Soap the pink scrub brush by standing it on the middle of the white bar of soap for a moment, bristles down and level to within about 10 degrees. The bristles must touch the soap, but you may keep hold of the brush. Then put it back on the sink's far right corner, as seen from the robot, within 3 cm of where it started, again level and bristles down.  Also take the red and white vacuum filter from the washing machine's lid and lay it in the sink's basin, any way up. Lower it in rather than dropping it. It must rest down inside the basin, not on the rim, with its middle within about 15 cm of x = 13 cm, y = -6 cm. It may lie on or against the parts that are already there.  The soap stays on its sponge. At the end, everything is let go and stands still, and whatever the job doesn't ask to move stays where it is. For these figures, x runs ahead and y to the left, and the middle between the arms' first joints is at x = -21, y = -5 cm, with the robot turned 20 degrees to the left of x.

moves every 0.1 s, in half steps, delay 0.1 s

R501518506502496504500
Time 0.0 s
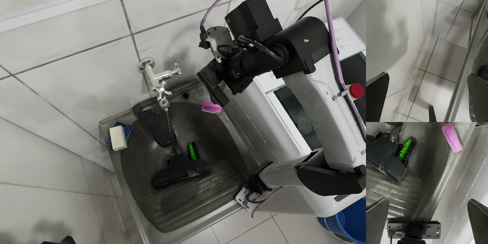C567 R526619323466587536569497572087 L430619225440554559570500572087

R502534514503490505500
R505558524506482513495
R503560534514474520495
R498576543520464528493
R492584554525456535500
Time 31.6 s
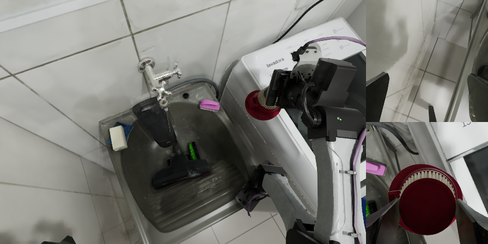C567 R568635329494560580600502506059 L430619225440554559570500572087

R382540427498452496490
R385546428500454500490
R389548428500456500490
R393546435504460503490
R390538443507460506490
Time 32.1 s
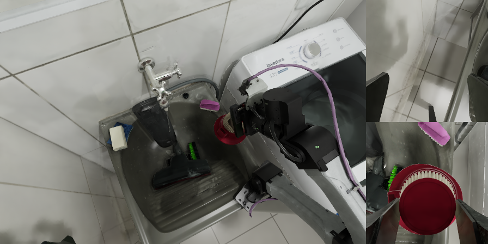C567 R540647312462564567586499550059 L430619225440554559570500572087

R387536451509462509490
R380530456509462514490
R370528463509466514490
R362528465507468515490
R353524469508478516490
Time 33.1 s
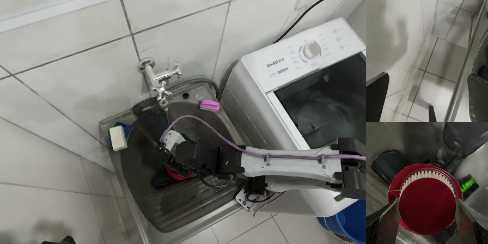C567 R493678288440571536547495588059 L430619225440554559570500572087

R357490529496508529490
R369494554485520525490
R394512571475526518490
R419530582468528513490
R447542562476518511490
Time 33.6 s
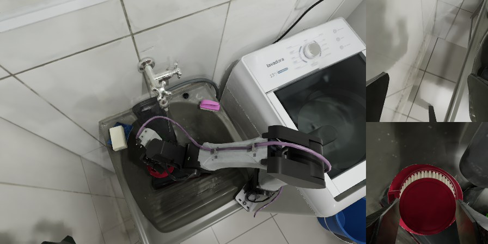C567 R473688295441572536553502585059 L430619225440554559570500572087

R460544538486508513490
R467534520492502515490
R471530514496500515490
R482528513497500512490
R486528513498500510490
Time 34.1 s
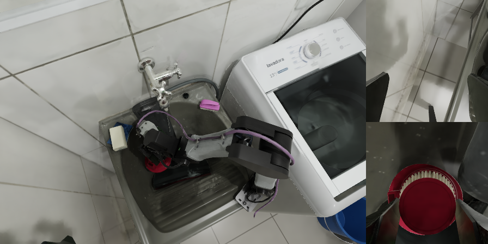C567 R470700301442574534558508581059 L430619225440554559570500572087

R486520513498500510490
R486514513498500510490
R487504510500500509490
R489498510499500507490
R490496507
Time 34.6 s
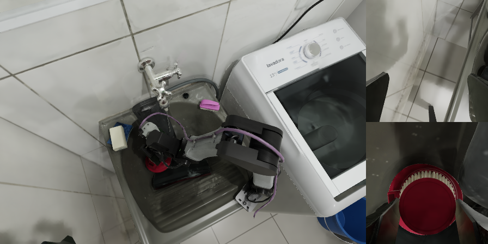C567 R470705302441573534558510581059 L430619225440554559570500572087

R492496506
R492498506
R494498507
R494498505
R495498504
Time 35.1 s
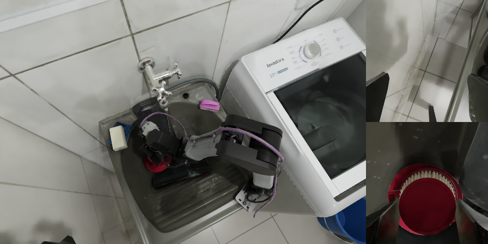C567 R469705303440572534558511581059 L430619225440554559570500572087

R495498504
R495496503
R496496502
R496496502
R496496502
R497496504
R496496502
R496496502
R496496502
R496496502
R496496502
R496496502
R496496502
R496496502
R496498502
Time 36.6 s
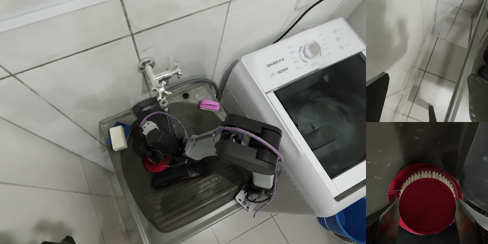C567 R469705303439572533558512581059 L430619225440554559570500572087

hold
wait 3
R504506498
R507510497
R509514496
R510520498
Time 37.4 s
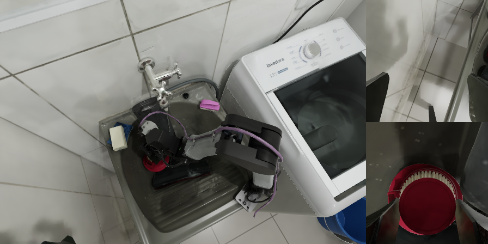C567 R468704303438571533558512581059 L430619225440554559570500572087

R512528497
R515528495
R517530494
R517530494
R519530493
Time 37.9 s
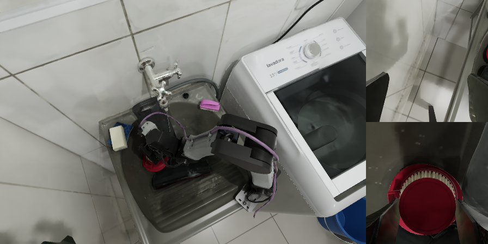C567 R467706303437570533557513581059 L430619225440554559570500572087

R521532493
R522534494
R523532493
R500500500500500500490
hold
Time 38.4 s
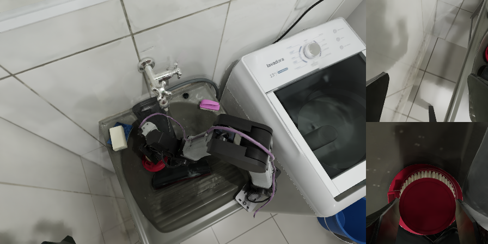C567 R467708304437570533557513581059 L430619225440554559570500572087

hold
hold
R500502500500500500518
R500502500500500500518
R502502499500500500517
R505504497
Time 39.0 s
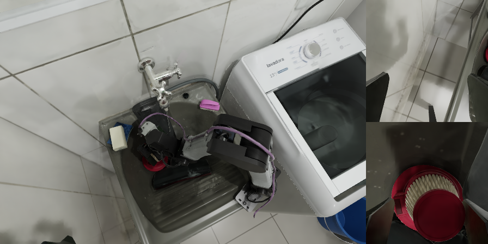C567 R466707304436570534557513581075 L430619225440554559570500572087

R505506497
R505506497
R505506497
R508490494
R511472490
R516444482
R521418475
R536392463
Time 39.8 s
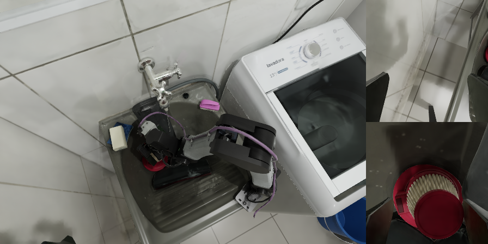C567 R466704304436569534557513581076 L430619225440554559570500572087

R552388451
R576402440498502490500
R594422436495504485500
R599450443495506480500
R594466450494506478500
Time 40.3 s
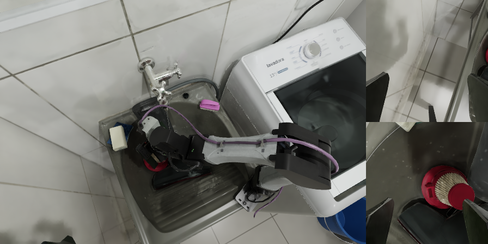C567 R470677296430563534554516582076 L430619225440554559570500572087

R583484461497506479500
R574494470497506479500
R557504480497506484500
R545512488498506486500
R536514492499504487500
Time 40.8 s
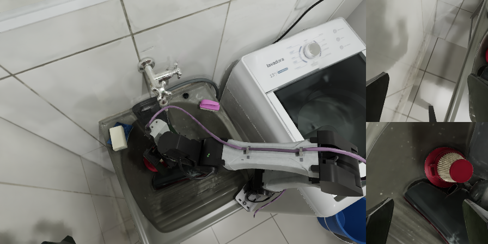C567 R479670290433567533555515582076 L430619225440554559570500572087

R530512493499504489500
R528508494500504491500
R525506493501504493500
R520506495
R514506498
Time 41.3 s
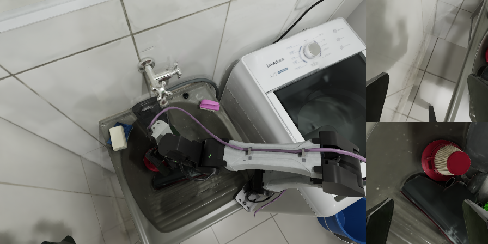C567 R481671289436569534557513581076 L430619225440554559570500572087

R509506500
R504504500
hold
hold
hold
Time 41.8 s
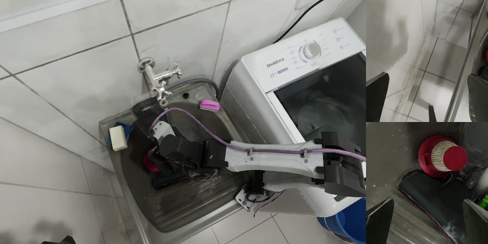C567 R483672289438570535558512580076 L430619225440554559570500572087

hold
hold
hold
hold
hold
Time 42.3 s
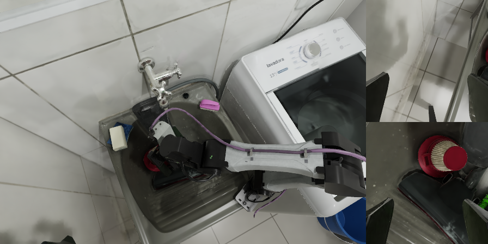C567 R483672289438570535558512580076 L430619225440554559570500572087

hold
hold
hold
hold
hold
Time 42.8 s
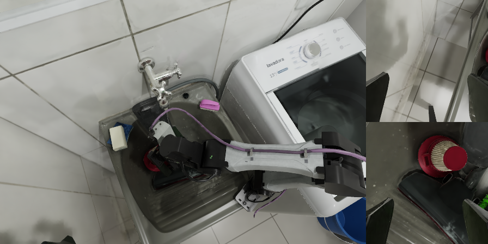C567 R483672289438570535558512580076 L430619225440554559570500572087

done
